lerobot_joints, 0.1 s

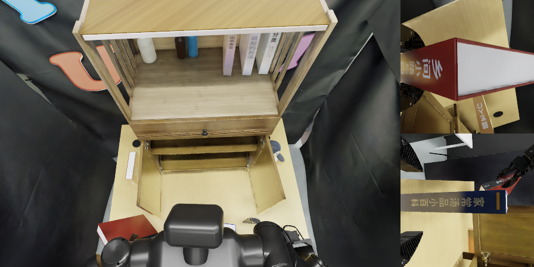R joints 24 -38 20 -51 -30 -69 75, 84 -225 127, 13 96 -24, 99 -13 0, 86. L joints 102 59 -7 -143 102 -52 -3, 60 322 213, 64 1 -77, 72 -35 60, 38. Camera 24 -26 1427, 44 0 -90, -3 -100 -2
{"right_j1.pos": 24.1, "right_j2.pos": -38.2, "right_j3.pos": 20.1, "right_j4.pos": -51.4, "right_j5.pos": -30.2, "right_j6.pos": -69.0, "right_j7.pos": 75.0, "right_grip.pos": 81, "left_j1.pos": 101.6, "left_j2.pos": 58.9, "left_j3.pos": -6.9, "left_j4.pos": -142.9, "left_j5.pos": 101.5, "left_j6.pos": -52.1, "left_j7.pos": -2.7, "left_grip.pos": 36}

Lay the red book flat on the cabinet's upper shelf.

{"right_j1.pos": 24.1, "right_j2.pos": -38.2, "right_j3.pos": 20.1, "right_j4.pos": -51.4, "right_j5.pos": -30.2, "right_j6.pos": -69.0, "right_j7.pos": 75.0, "right_grip.pos": 81, "left_j1.pos": 105.4, "left_j2.pos": 57.2, "left_j3.pos": -9.2, "left_j4.pos": -145.2, "left_j5.pos": 104.9, "left_j6.pos": -50.1, "left_j7.pos": -9.1, "left_grip.pos": 0}
